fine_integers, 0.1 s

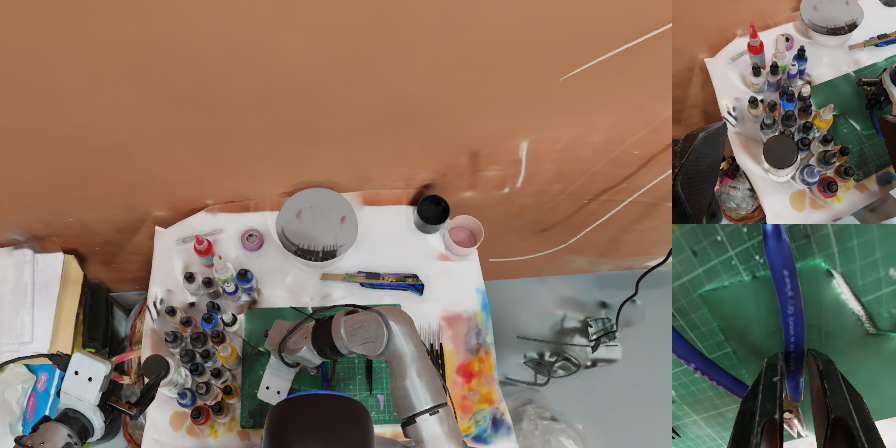R 207 60 33, -1 -2 -100, 39 92 -2, 11. L 160 276 278, 73 -34 -59, -40 -92 3, 82. Camera 14 -6 1121, 39 -1 -92, -2 -100 0
20732,6016,3271,-6318,-30748,267,1110,15980,27577,27824,25733,-5136,12996,8220

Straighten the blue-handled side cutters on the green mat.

20443,6506,2789,-6000,-30756,28,0,15979,27575,27824,25734,-5139,12993,8220
